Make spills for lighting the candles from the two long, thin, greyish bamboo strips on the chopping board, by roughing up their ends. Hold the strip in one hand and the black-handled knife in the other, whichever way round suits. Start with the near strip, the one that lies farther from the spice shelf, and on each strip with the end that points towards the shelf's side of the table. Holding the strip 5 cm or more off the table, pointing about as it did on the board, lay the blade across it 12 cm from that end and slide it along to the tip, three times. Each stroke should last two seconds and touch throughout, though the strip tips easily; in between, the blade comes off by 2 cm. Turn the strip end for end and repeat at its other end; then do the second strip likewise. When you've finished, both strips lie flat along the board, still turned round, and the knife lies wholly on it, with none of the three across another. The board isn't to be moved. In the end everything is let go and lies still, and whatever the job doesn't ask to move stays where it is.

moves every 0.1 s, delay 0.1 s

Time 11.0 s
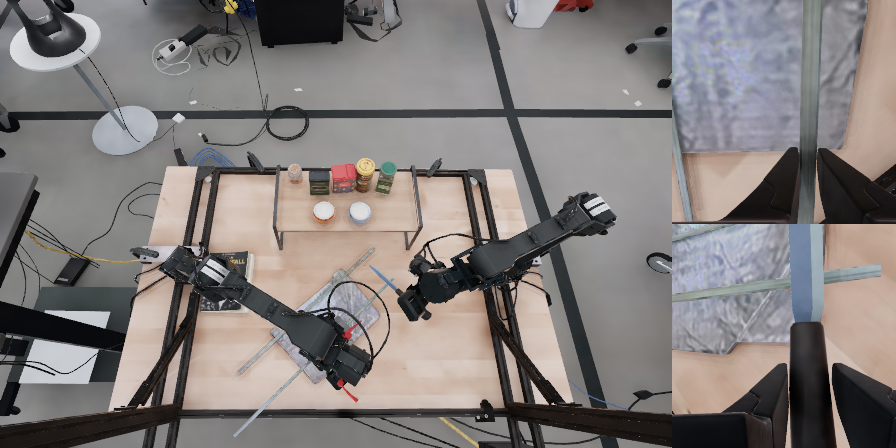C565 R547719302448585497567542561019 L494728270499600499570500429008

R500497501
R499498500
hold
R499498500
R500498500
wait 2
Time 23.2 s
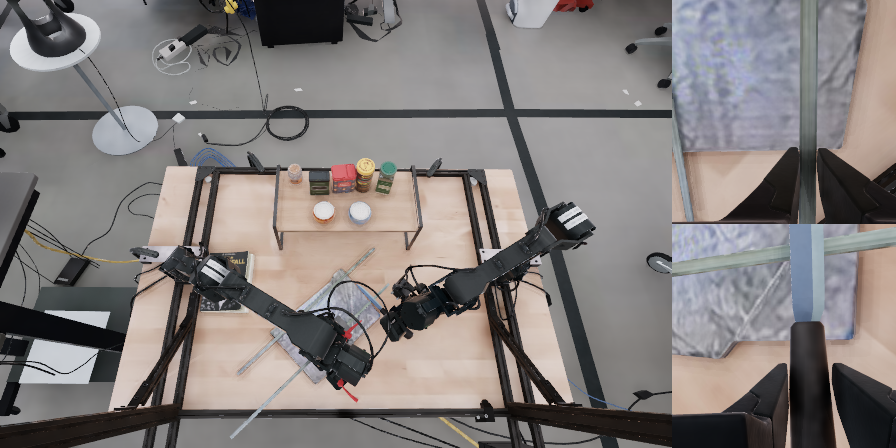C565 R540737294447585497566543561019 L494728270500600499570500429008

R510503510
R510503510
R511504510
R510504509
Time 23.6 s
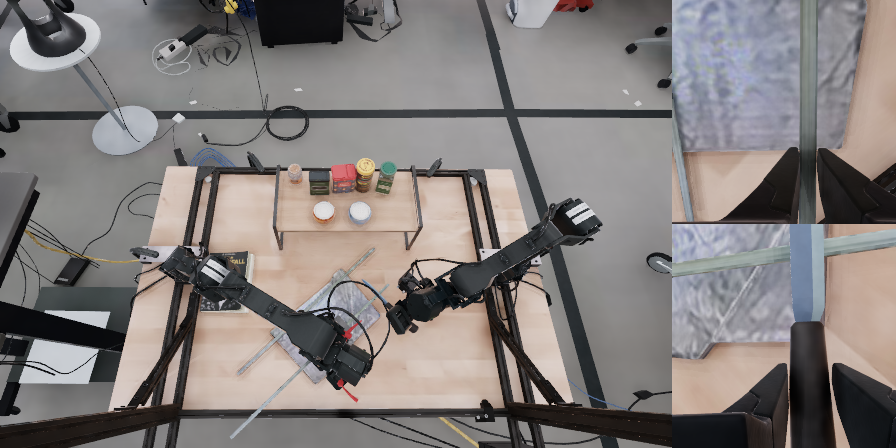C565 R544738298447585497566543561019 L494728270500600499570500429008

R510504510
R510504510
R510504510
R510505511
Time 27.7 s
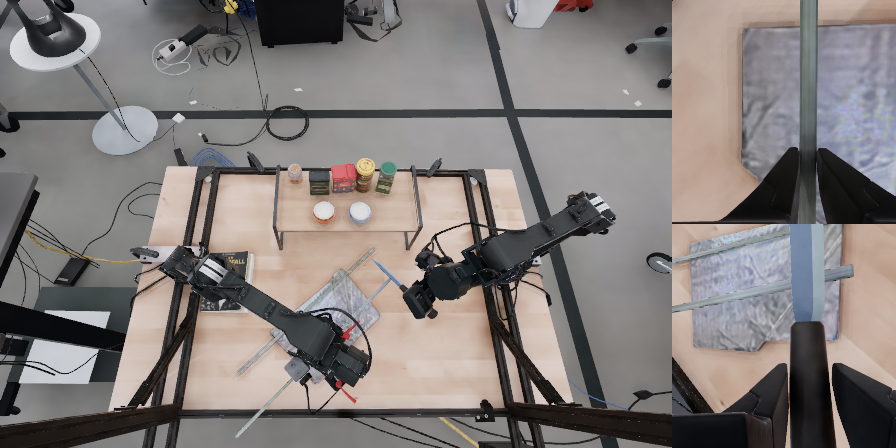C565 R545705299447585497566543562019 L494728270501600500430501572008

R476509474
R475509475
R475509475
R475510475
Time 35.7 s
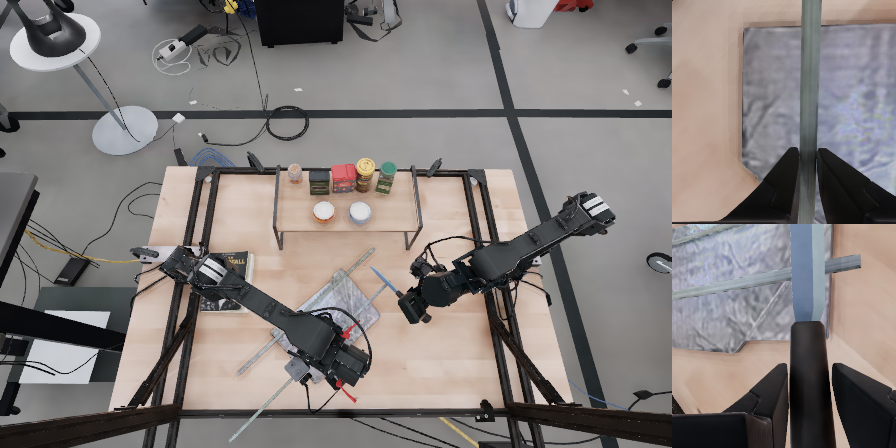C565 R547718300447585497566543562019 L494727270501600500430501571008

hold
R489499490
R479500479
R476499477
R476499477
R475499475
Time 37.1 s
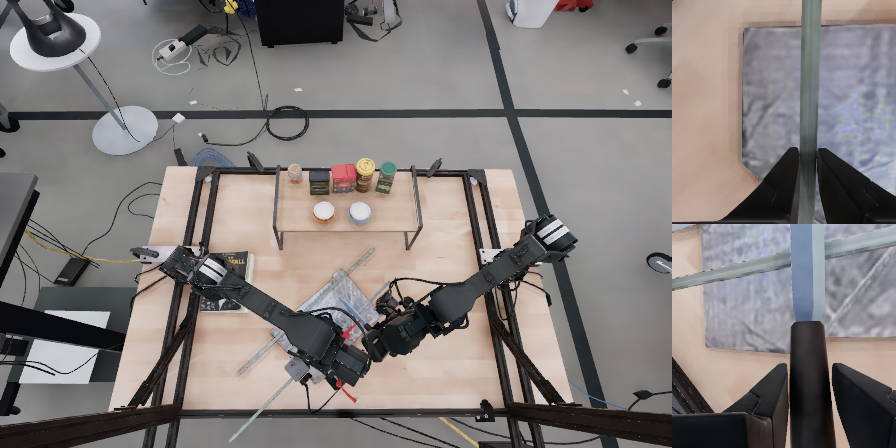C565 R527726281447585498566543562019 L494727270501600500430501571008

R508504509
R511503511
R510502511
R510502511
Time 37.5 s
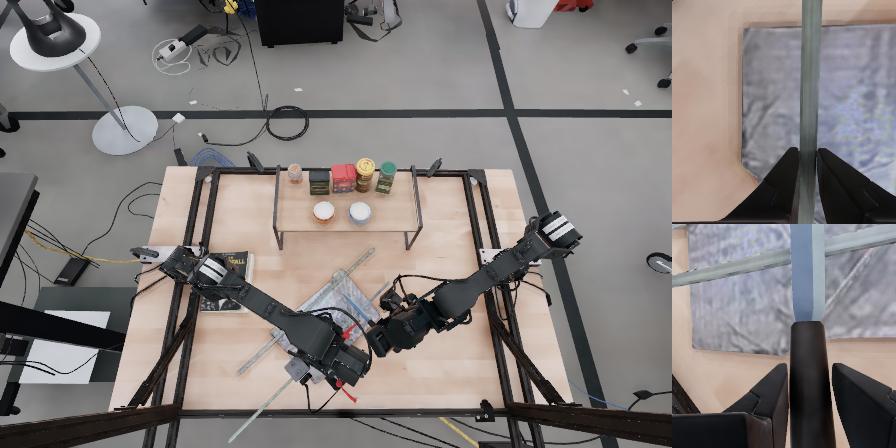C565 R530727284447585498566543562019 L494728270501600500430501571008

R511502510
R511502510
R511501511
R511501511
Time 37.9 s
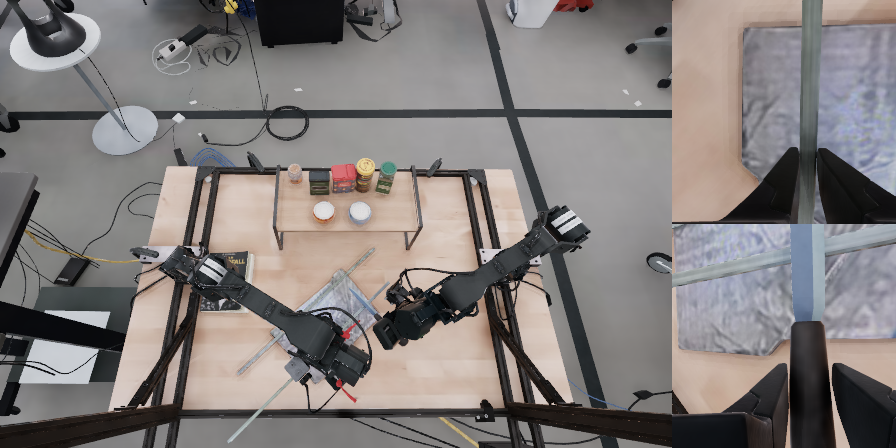C565 R535728288447585498566543562019 L494727270501600500430501571008

R511502510
R510501510
R511501510
R511501511
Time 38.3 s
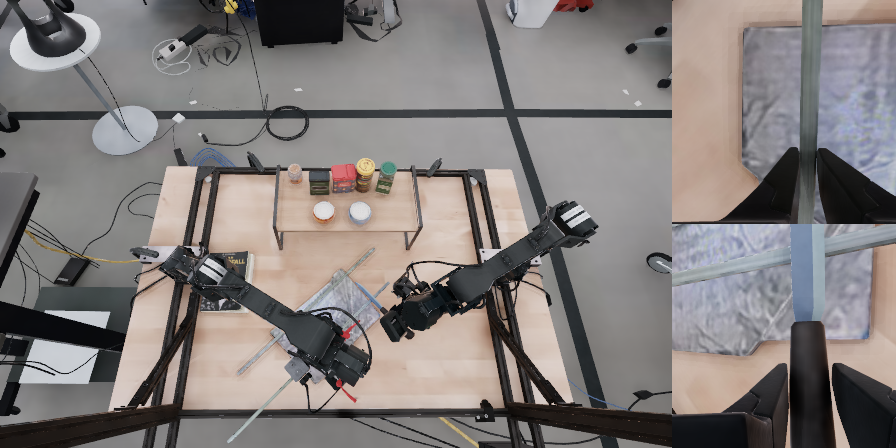C565 R539728292447585498566543561019 L494727270501600500430501571008

R510502510
R510502510
R510502511
R511502510
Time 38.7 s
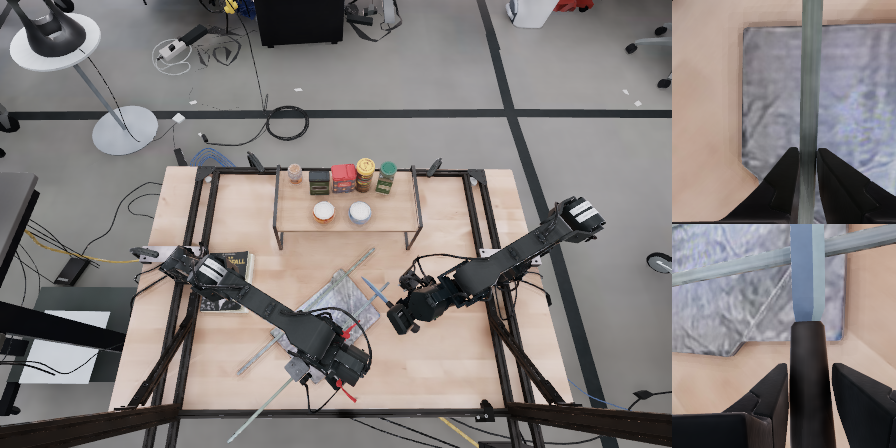C565 R543728296447585497566543561019 L494727270501600500430501571008

R511503510
R511502511
R510501510
R511501510
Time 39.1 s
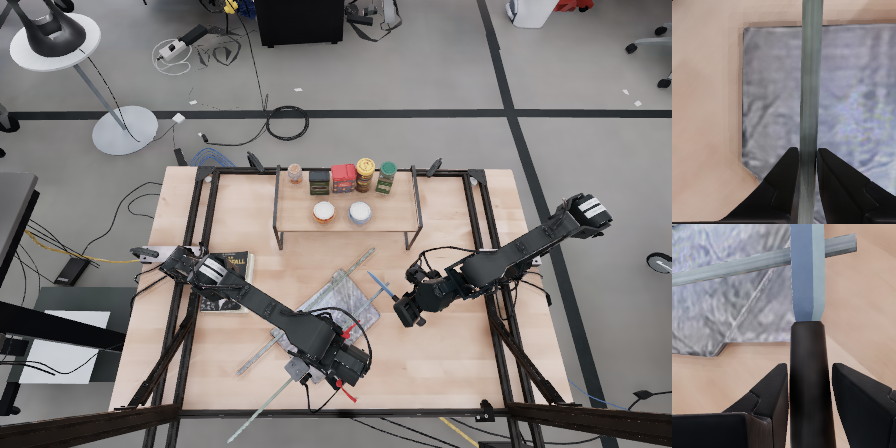C565 R547729301447585497566543561019 L494727270501600500430501571008

R511502510
R508496507
R504489504
R495481494
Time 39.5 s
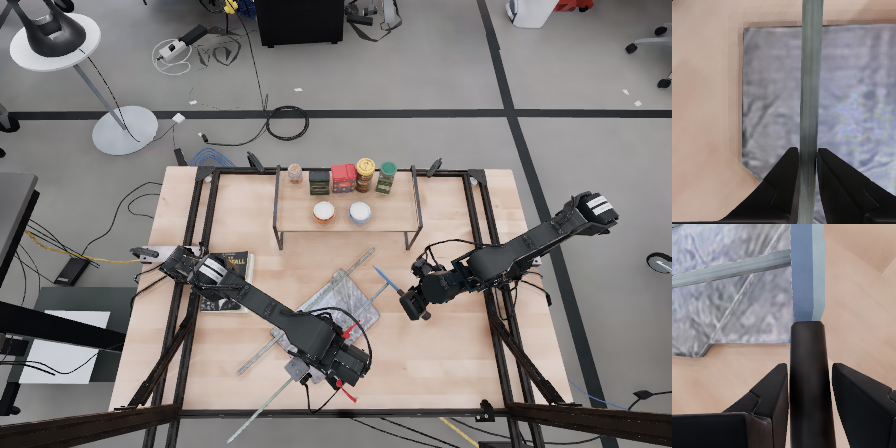C565 R550727303447585497566543561019 L494727270501600500430501571008

R486477486
R489485489
R496495496
hold
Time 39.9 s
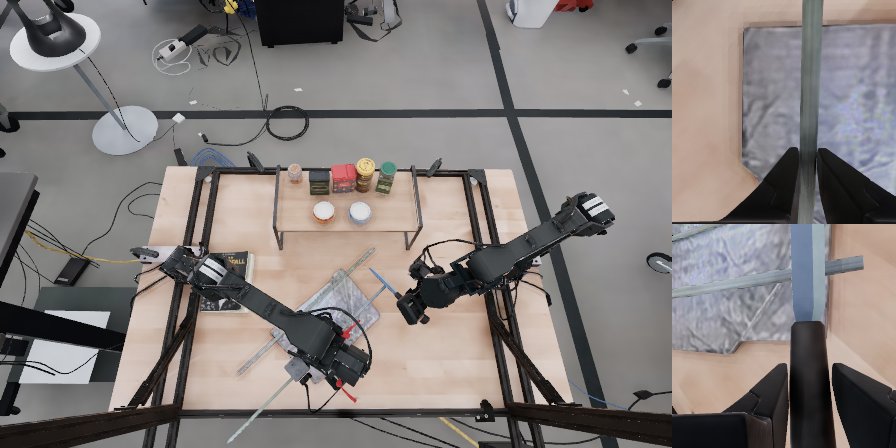C565 R546721300447585497566543562019 L494727270501600500430501571008

hold
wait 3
L502506508
L504512515501500499493
L506519524
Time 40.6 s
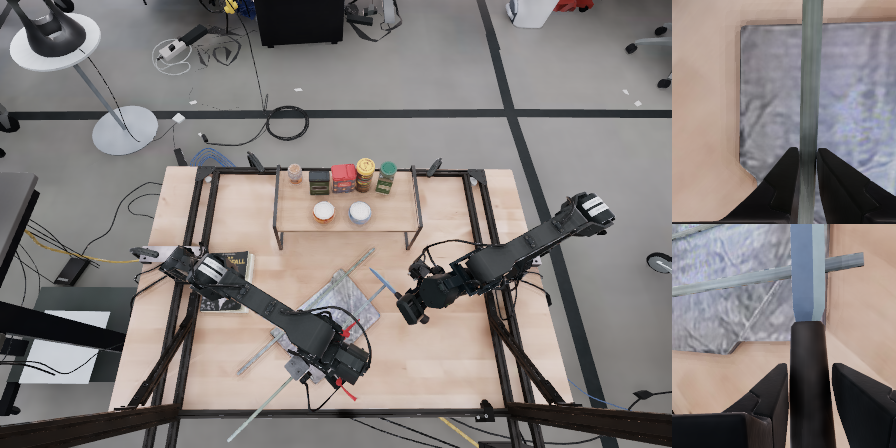C565 R546722300447585497566543562019 L495730273501600500430501571008

L507520528
L508522531501500499493
L506515521
L506516520
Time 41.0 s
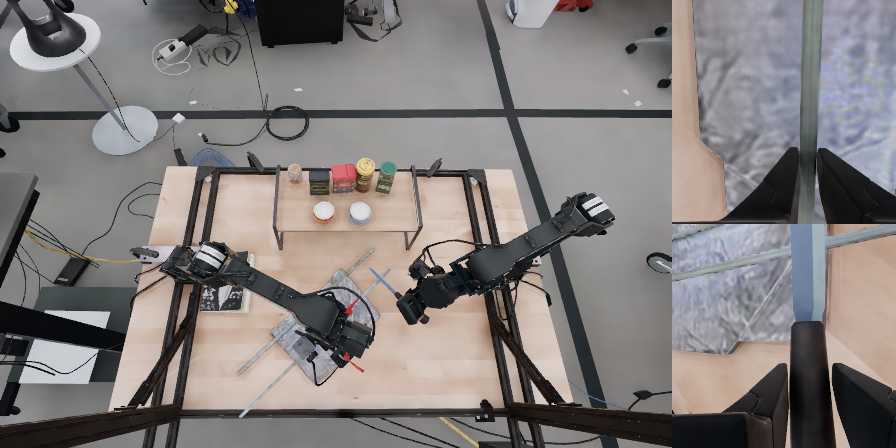C565 R546722300447585497566543562019 L498737283503600501430502571008

L506519522501500500493
L506522524
L504514515
L502514507
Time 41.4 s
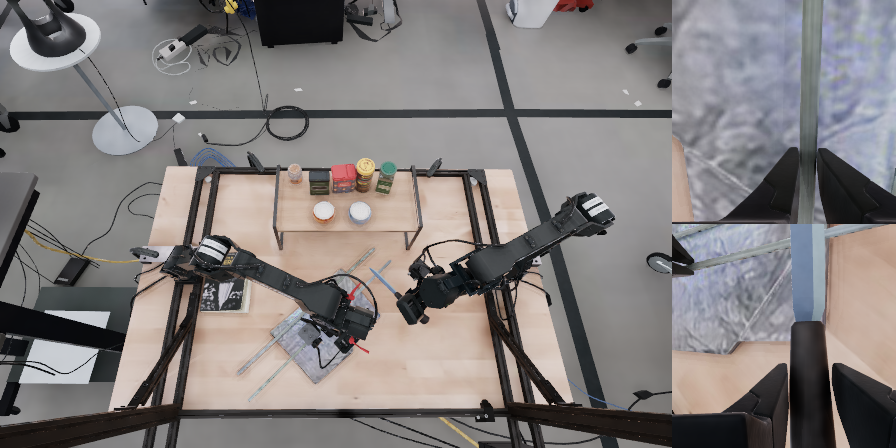C565 R546722300447585497566543562019 L500744292503600502430501571008

L502516503
L502517503
L500512502
L499510501
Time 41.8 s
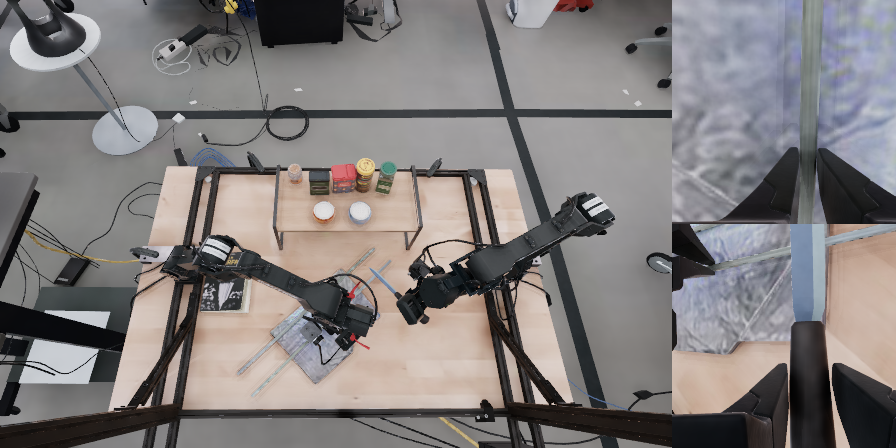C565 R546722300447585497566543562019 L500750292503600502430501571008

L500508500
L500508500
L500507500
L500506500
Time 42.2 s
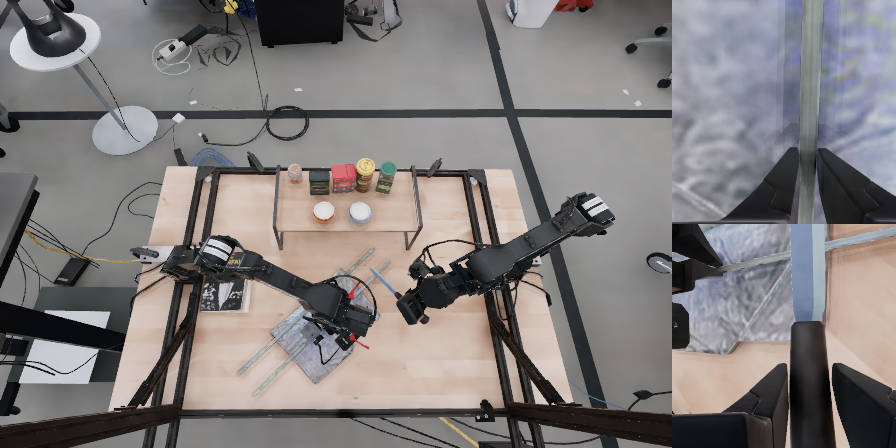C565 R546722300447585497566543562019 L500752293503600502430501571008

L500504500
L499505500
L500505500
L500504500
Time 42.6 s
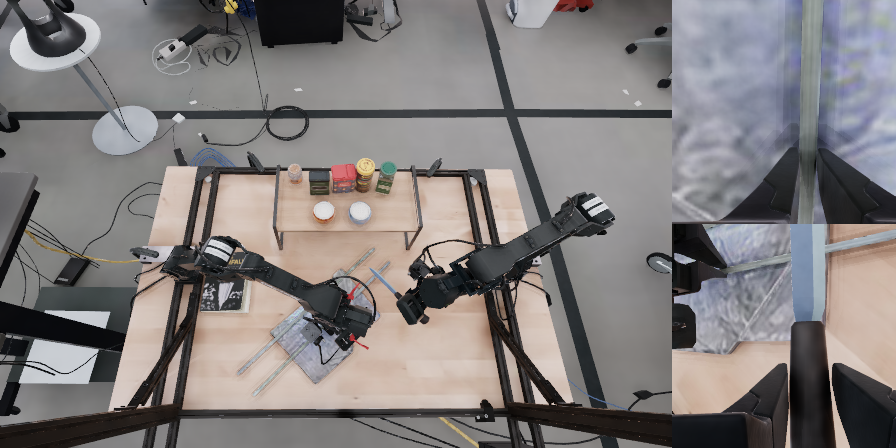C565 R546722300447585497566543562019 L500754293503600502430501571008

L500502500500500500527
L499501500500500500527
L499500500500500500521
hold
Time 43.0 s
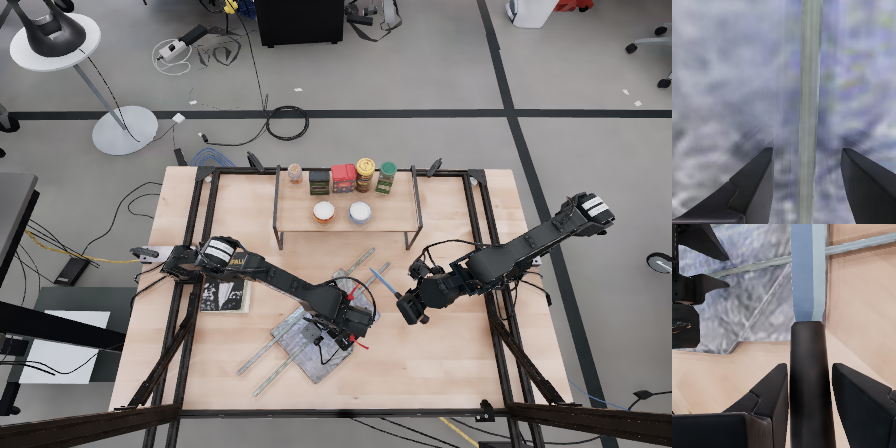C565 R546722300447585497566543562019 L500755293503600502430501571033

hold
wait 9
L500493501
L500485500
L492476506499500500500
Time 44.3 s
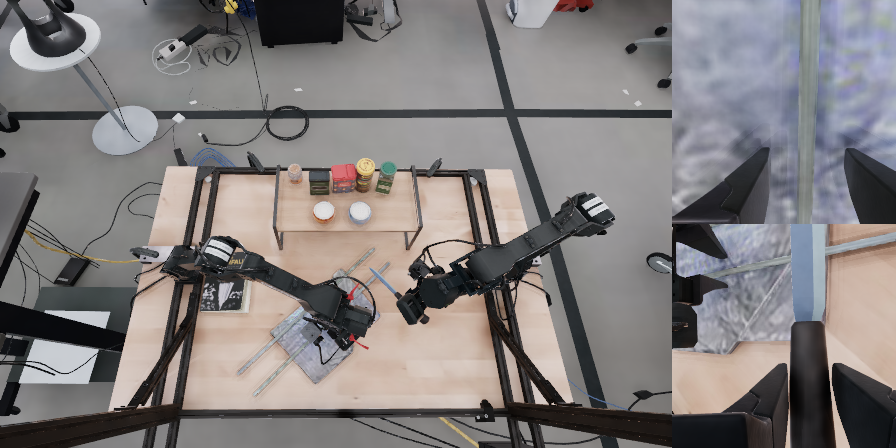C565 R546722300447585497566543562019 L500752293503600502430501571033

L484472513498500502500
L481482515
L482493514
L484500512
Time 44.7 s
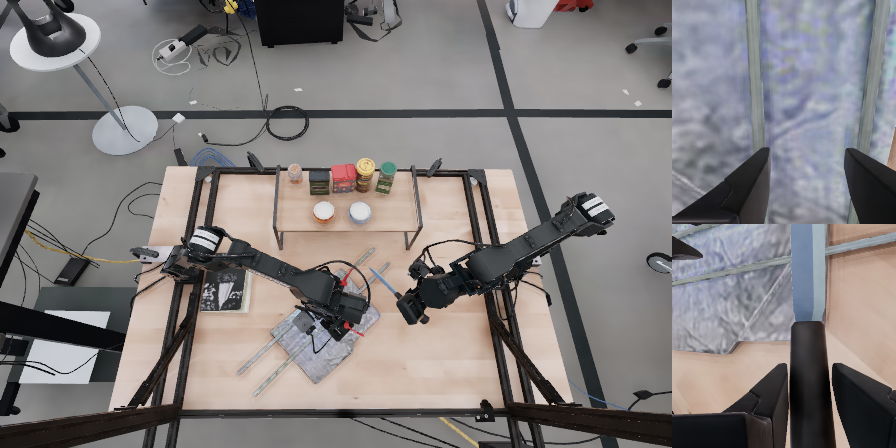C565 R546722300447585497566543562019 L493745298501600501430500571033

L489499509
L491500508
L494500505
L496500504
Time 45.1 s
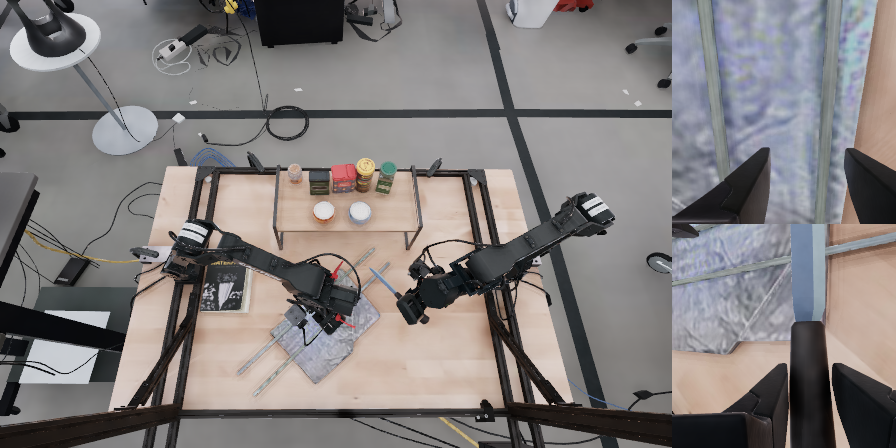C565 R546722300447585497566543562019 L489745301501600500430500571033

L496500503
L495500503
L496500503
L496500504
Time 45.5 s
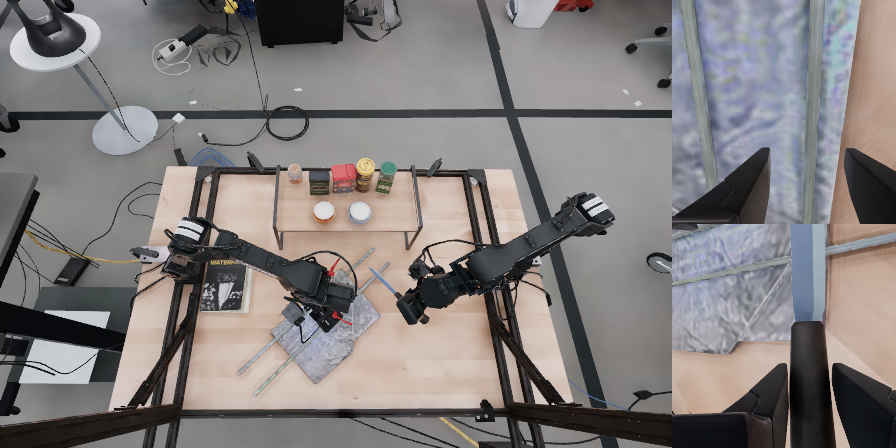C565 R546722300447585497566543562019 L488745302501600500430500571033

L496500504
L497501502
hold
hold
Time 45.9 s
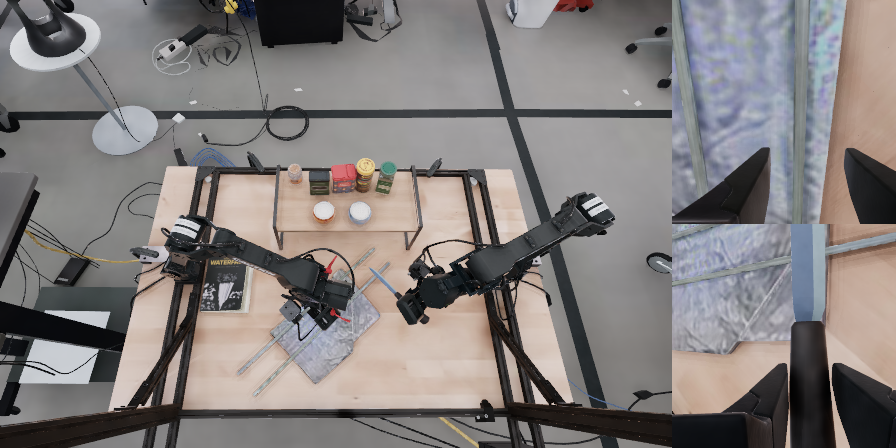C565 R546722300447585497566543562019 L487745303501600500430500571033

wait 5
L500506500500500500492
L501510500500500500492
L500514499500500500495
L500514499
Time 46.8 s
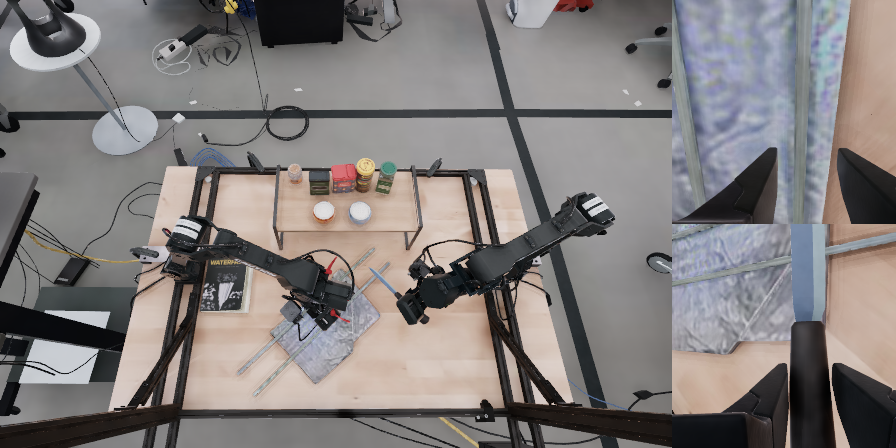C565 R546722300447585497566543562019 L487748303501600500430501571026

L501513499
L501509499
L501507500
L500507500
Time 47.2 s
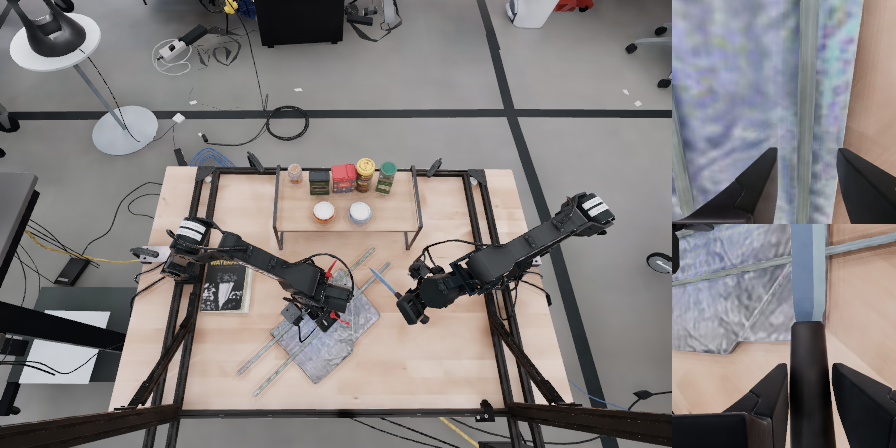C565 R546722300447585497566543562019 L487752303501600500430501571026

L500506499
L500506500
L501504500
L500505500
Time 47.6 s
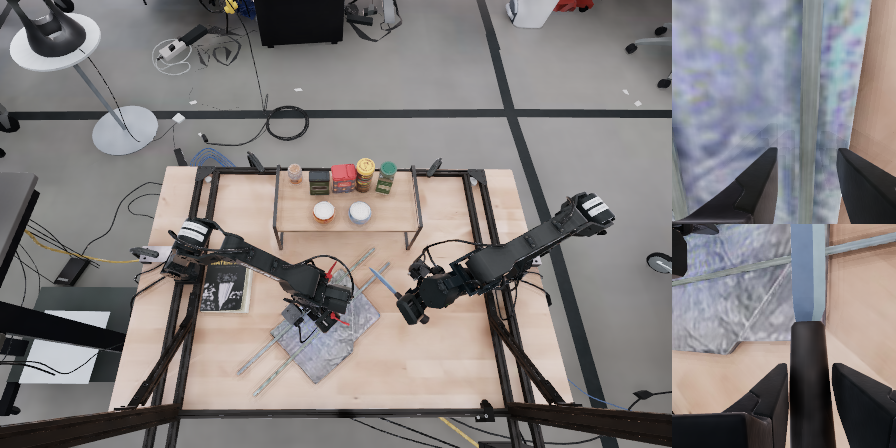C565 R546722300447585497566543562019 L487754303501600500430501571026

L499505501
L500503501500500500474
L500501500500500500474
L501500500500500500486
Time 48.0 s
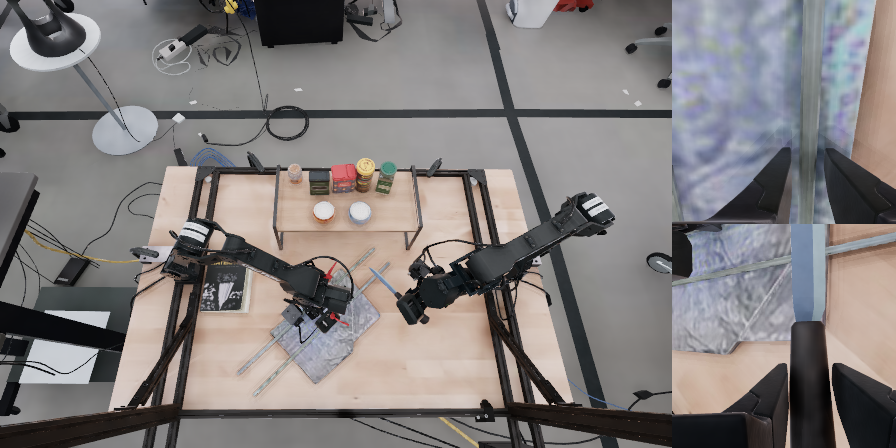C565 R546722300447585497566543562019 L487755303501600500430501571008

L500500500500500500493
L500500500500500500494
L500500500500500501494
hold
hold
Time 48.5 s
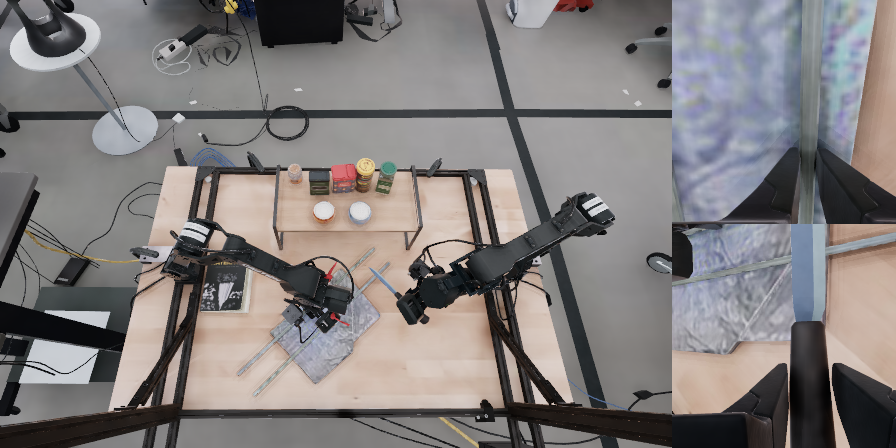C565 R546722300447585497566543562019 L487755303501600500430500571008

hold
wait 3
L500496499
L500490497
R498500500 L500483486
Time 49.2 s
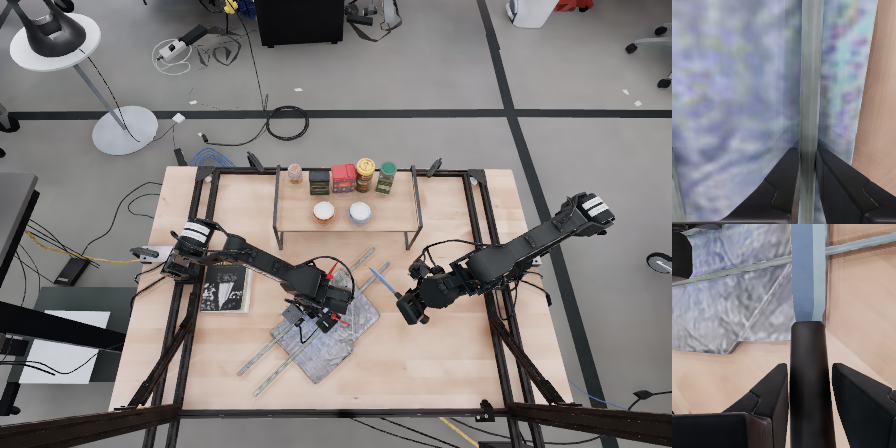C565 R546722300447585497566543562019 L487754303501600500430501571008

R496500500 L500478476
R496499500 L499482478
R495500500 L499484477
R494500500 L499484473
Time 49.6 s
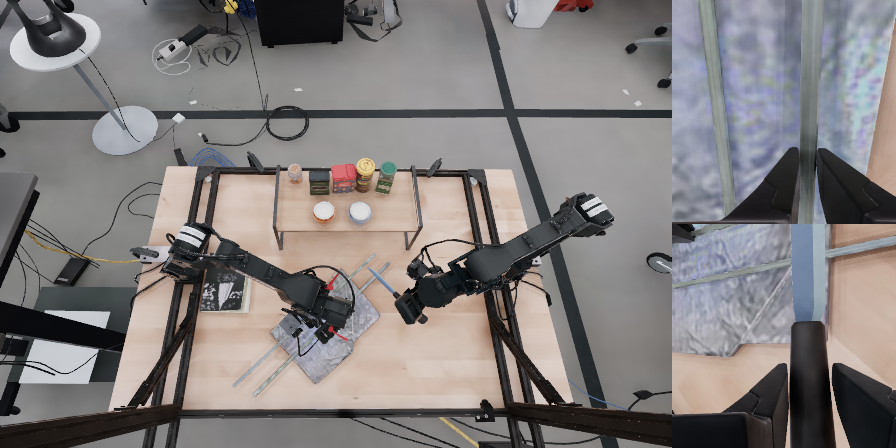C565 R545722300447585497566543561019 L487746294501600500430501572008

R493501500 L500481467
R496500500 L500488480
R495498500 L501488480
R494498501 L500485474
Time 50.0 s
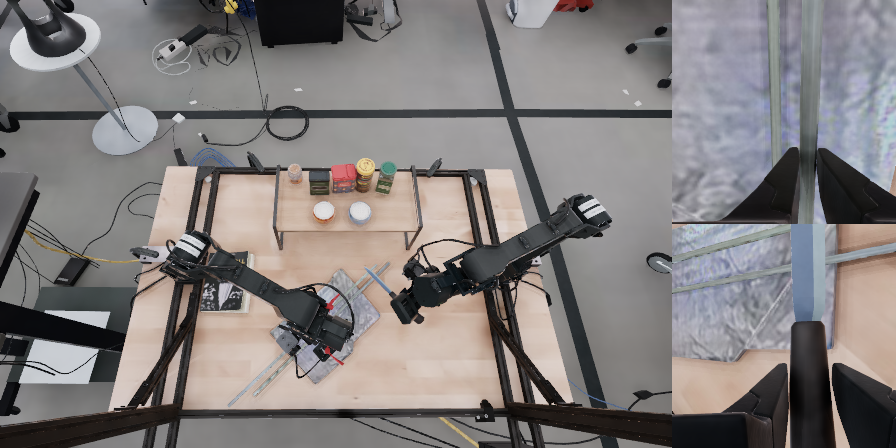C565 R543721300447585497566543561019 L487741284501600500430501571008

R493498501 L499483470499500499494
R496499500 L498489480
R496498500 L500489487
R497497500 L500488488
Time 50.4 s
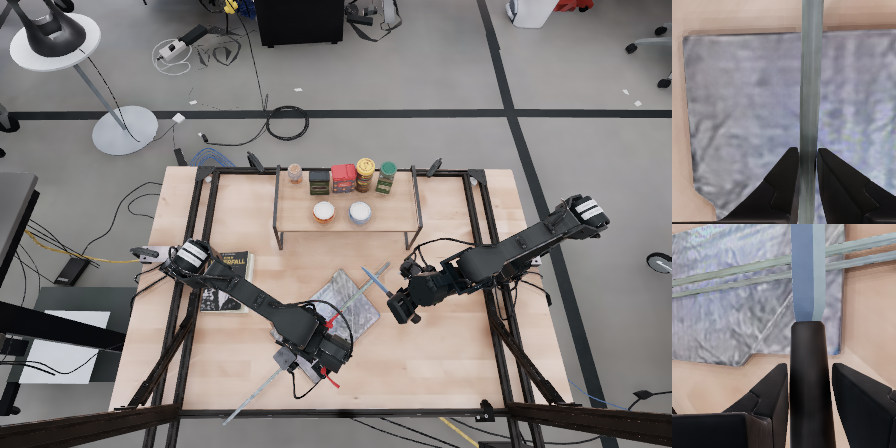C565 R541721300447585497566543561019 L487735275502600500430501571008

R497496501 L500488489
R498497500 L499491491
R499498500 L501492493
R498498500 L500494495
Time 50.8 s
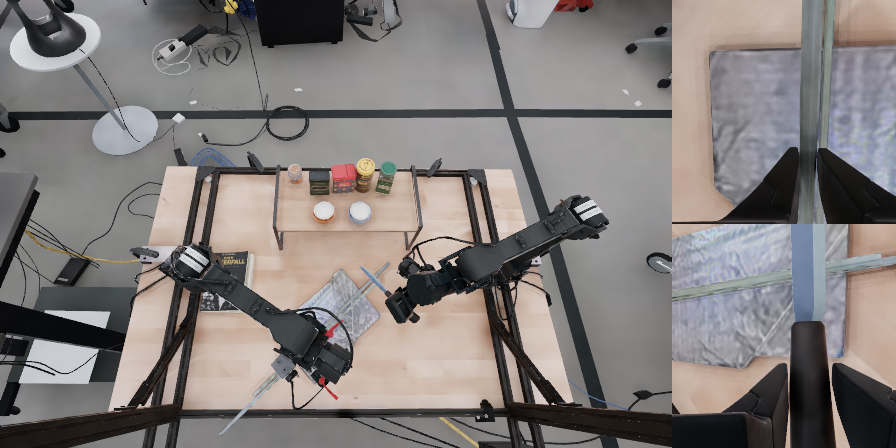C565 R540719300447585497566543561019 L486731271501600500430501571008

R499499500 L500495497
R500499500 L500495499
R500499500 L500494500
R499498501 L500494500
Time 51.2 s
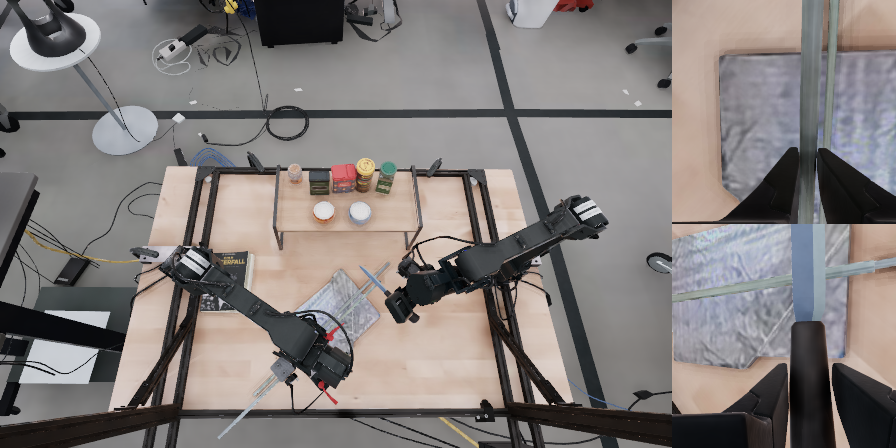C565 R540719300447585497566543561019 L486729270501600500430501572008

L500496500
R500499500 L500496500
hold
hold
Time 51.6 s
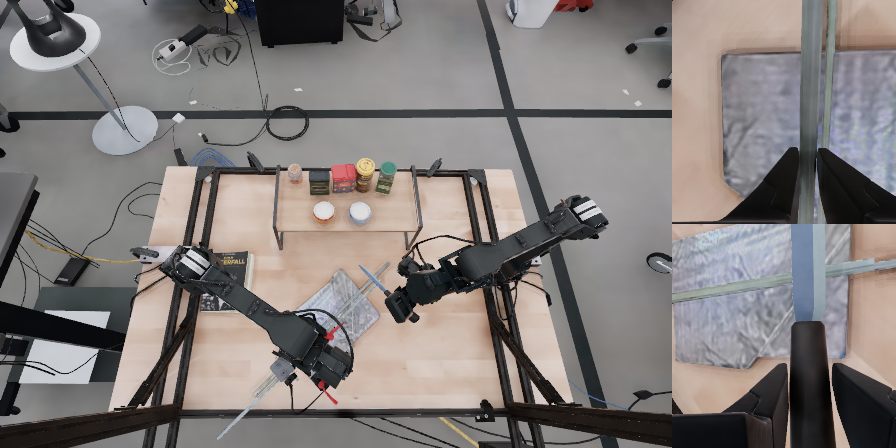C565 R539718300447585497566543561019 L486728270501600500430501572008

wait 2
R490500490
R479500478
R478500478
R478501479
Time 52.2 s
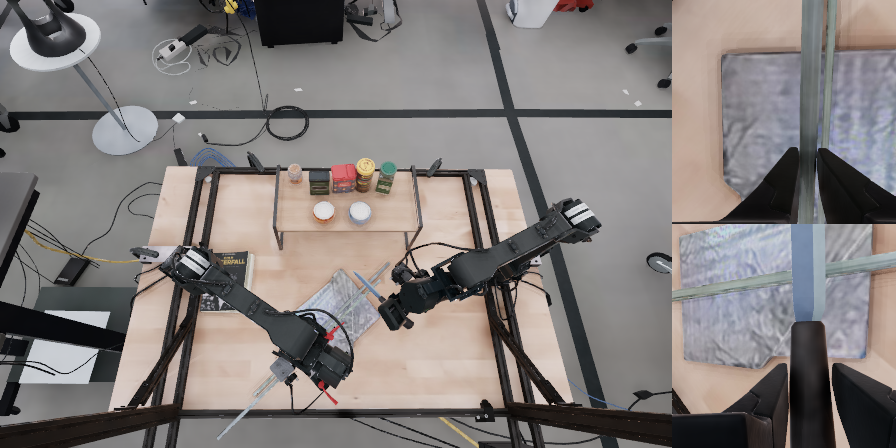C565 R534719294447585497566543562019 L486727270501600500430501571008

R476502477
R476501477
R478503478
R480506479
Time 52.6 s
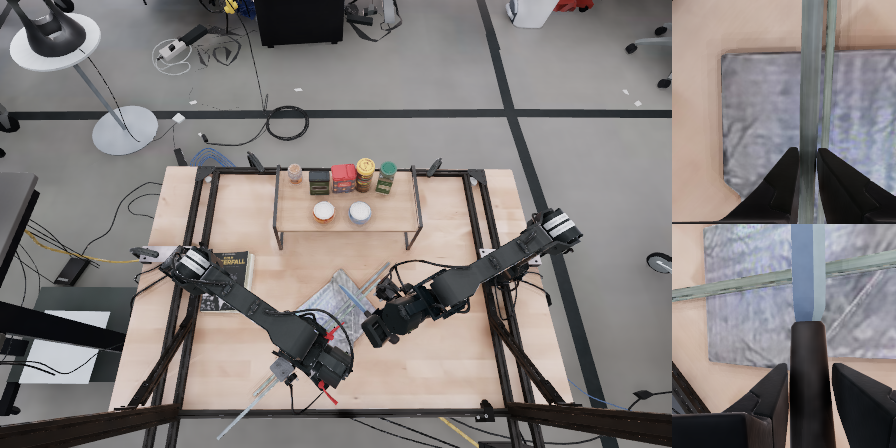C565 R524720286447585497566543562019 L486727270501600500430501571008

R487512486
R494519494
R498520499
R499519500
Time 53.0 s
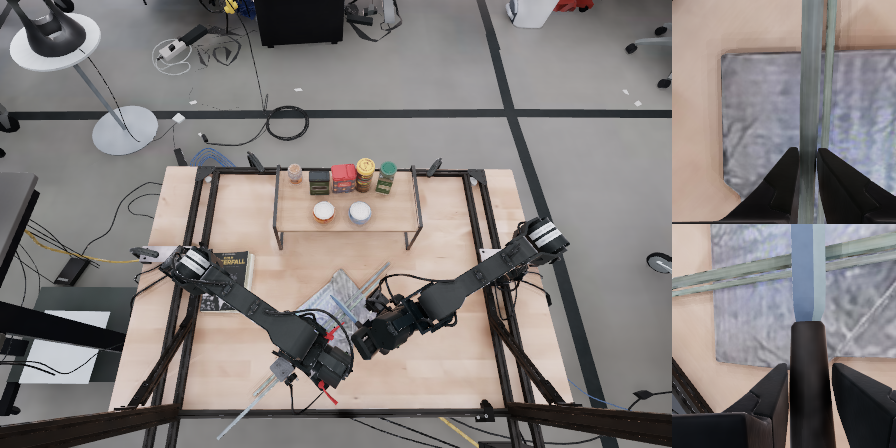C565 R521726282448585497566543562019 L486727270501600500430501571008

R503512504
R508506508
R510503510
R511503510
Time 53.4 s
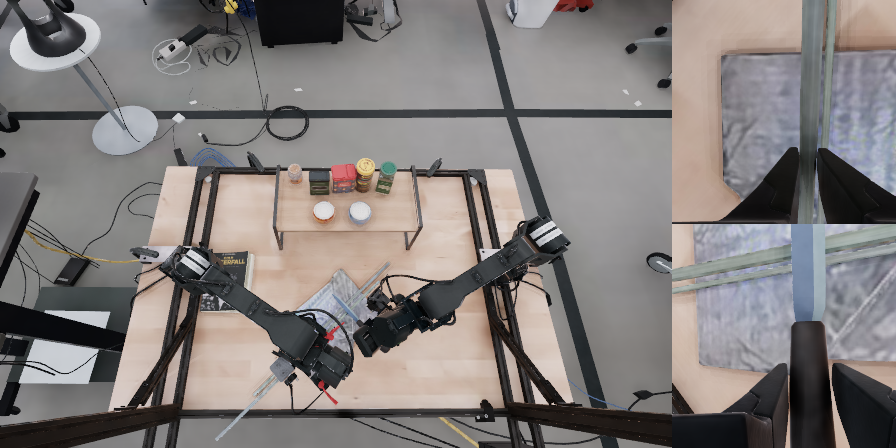C565 R523729284447585498566543562019 L486727270501600500430501571008

R510502510
R510502511
R510502510
R510503510
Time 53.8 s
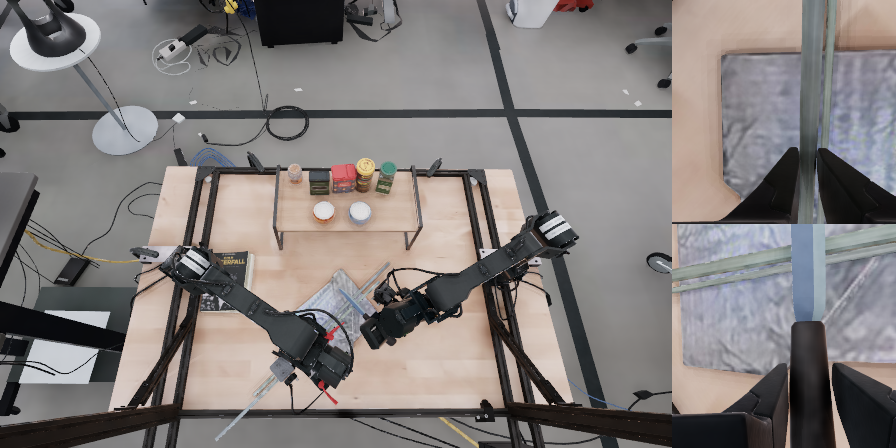C565 R527730289447585497566543562019 L486727270501600500430501571008

R510503510
R510502510
R511502511
R511503510
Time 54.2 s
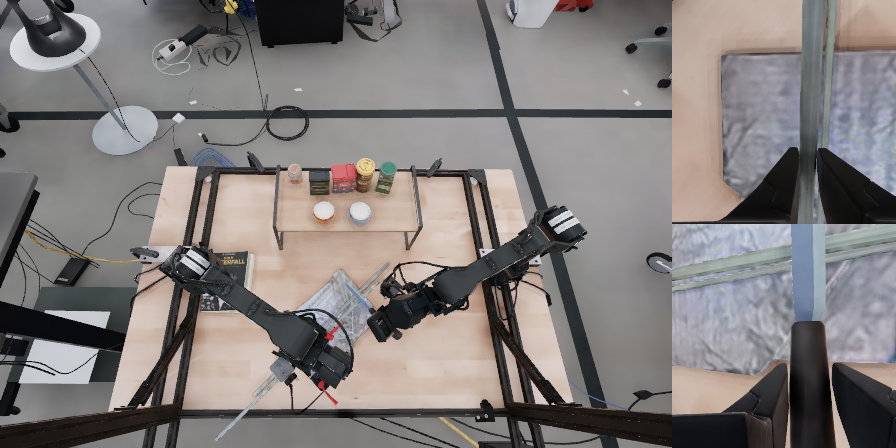C565 R532731292447585497566543561019 L486727270501600500430501571008

R510503510
R511503510
R510502510
R510501510
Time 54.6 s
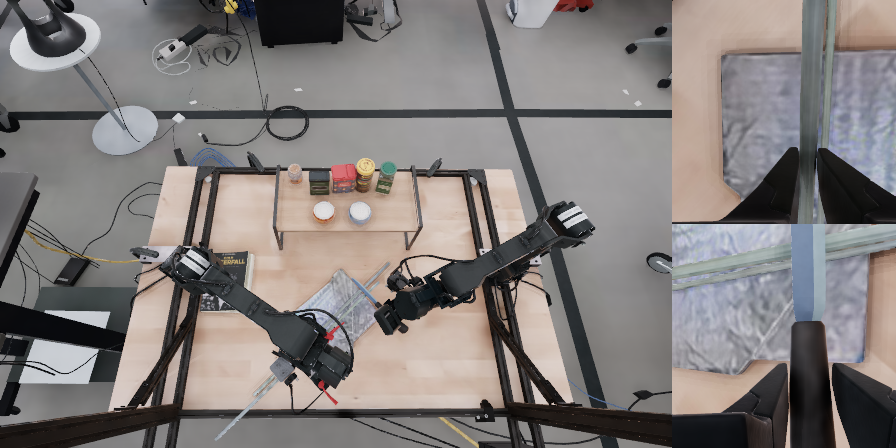C565 R536731297447585497566543561019 L486727270501600500430501571008

R510502511
R510503511
R510503510
R510503509
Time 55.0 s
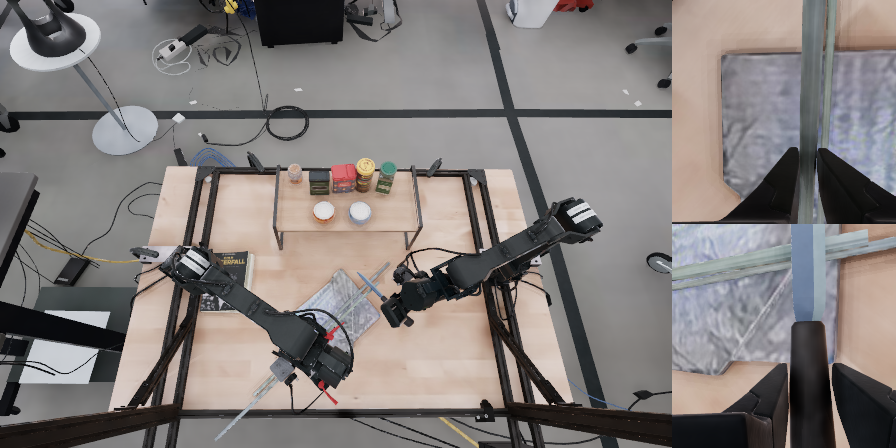C565 R540732301447585497566543561019 L486727270501600500430501571008

R510502510
R511503511
R507496507
R504490504
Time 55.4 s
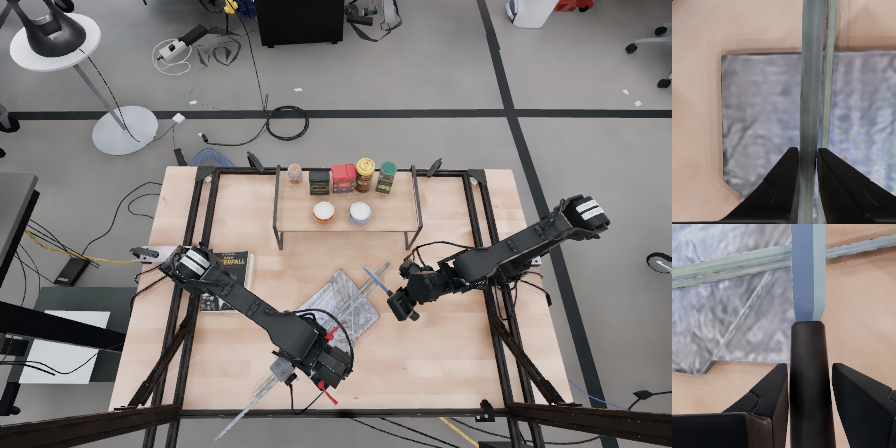C565 R544733305448585497566543561019 L486727270501600500430501571008

R495480494
R487476486
R479482479
R475491476
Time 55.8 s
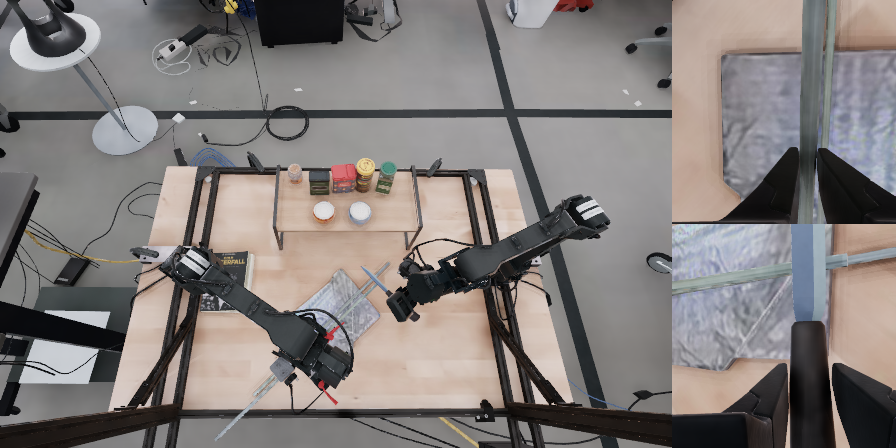C565 R539725300447585497566543562019 L486727270501600500430501571008

R478497478
R478496479
R476495476
R474495475
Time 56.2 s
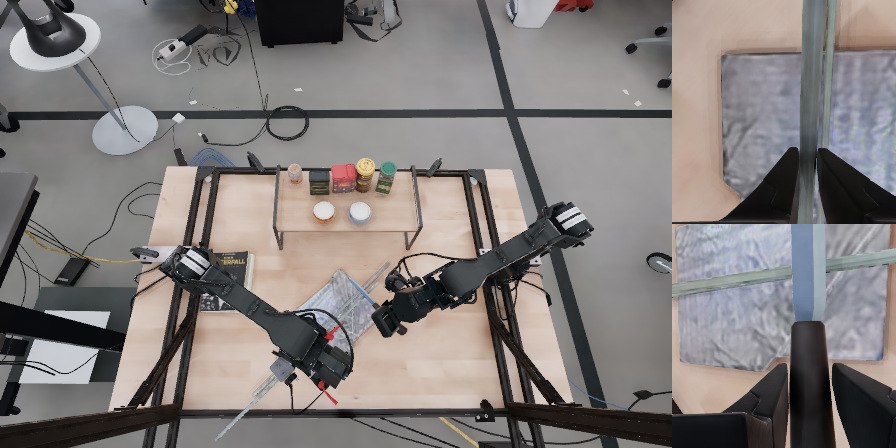C565 R530724291447585497566543562019 L486727270501600500430501571008

R476499476
R477502478
R485511486
R492517492
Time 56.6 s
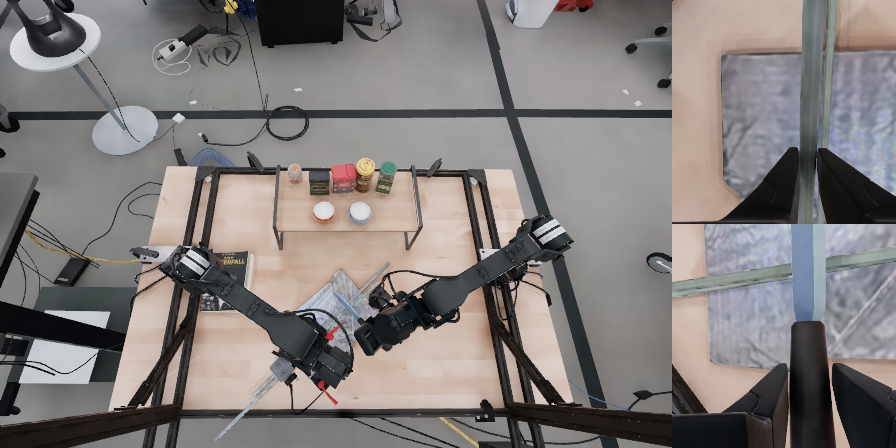C565 R521725282447585497566543562019 L486727270501600500430501571008

R497519497
R498514499
R503509503
R508506508
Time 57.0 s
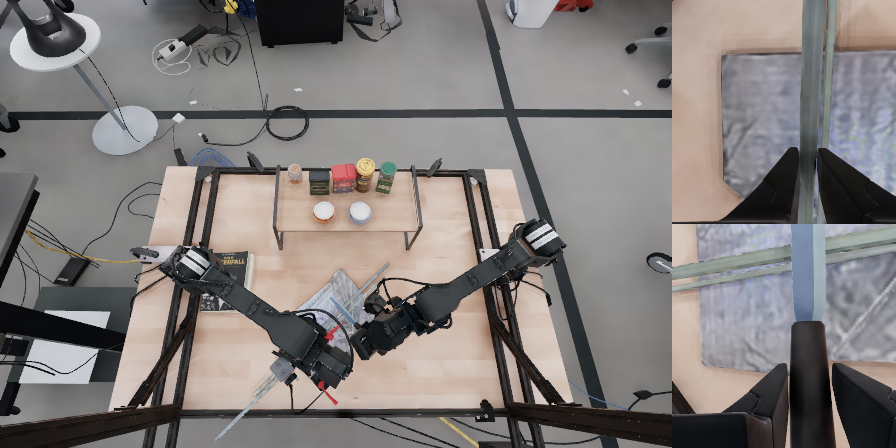C565 R521731282447585497566543562019 L486728270501600500430501571008

R511504511
R511503510
R511504510
R510503510
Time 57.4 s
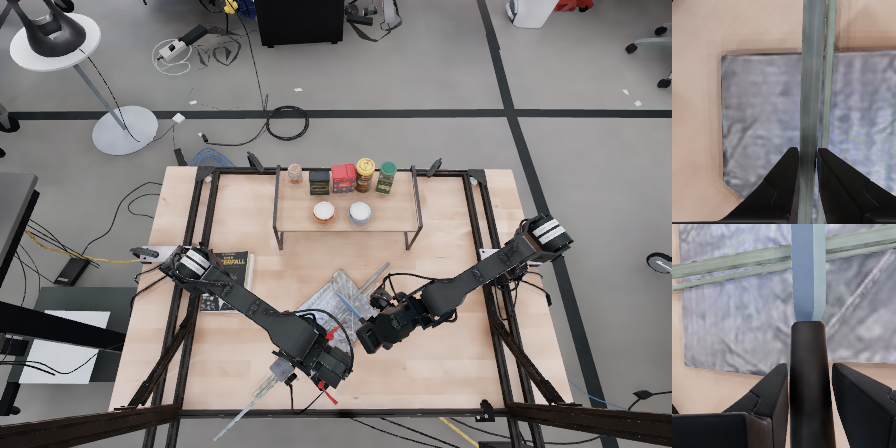C565 R525732286447585497566543562019 L486728270501600500430501571008

R510503510
R510504510
R510503511
R510504510
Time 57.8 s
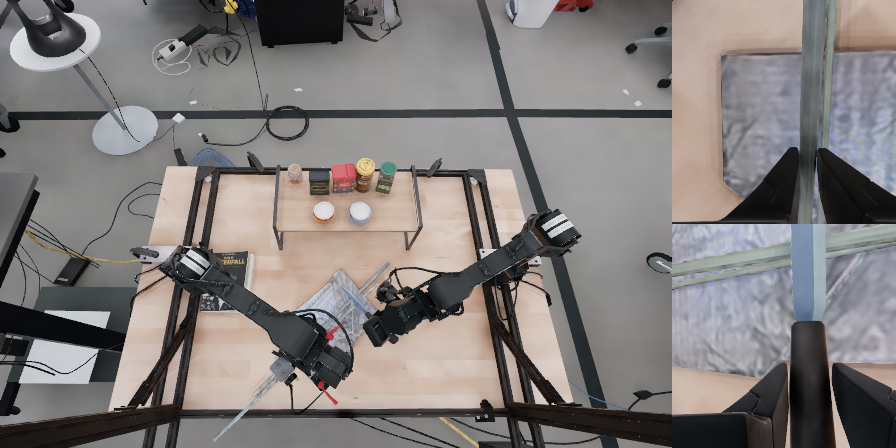C565 R530733290447585497566543562019 L486728270501600500430501571008

R510503510
R510503510
R510504511
R510503510
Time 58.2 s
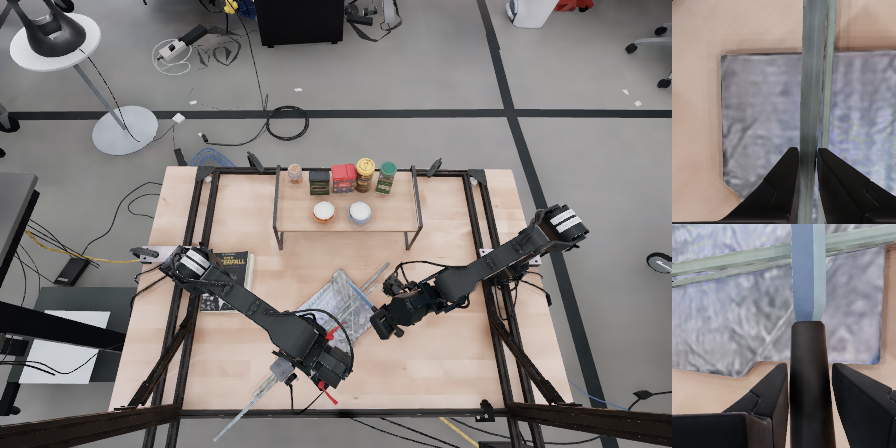C565 R534734294447585497566543561019 L486728270501600500430501571008

R511504510
R510503510
R510504510
R510503510
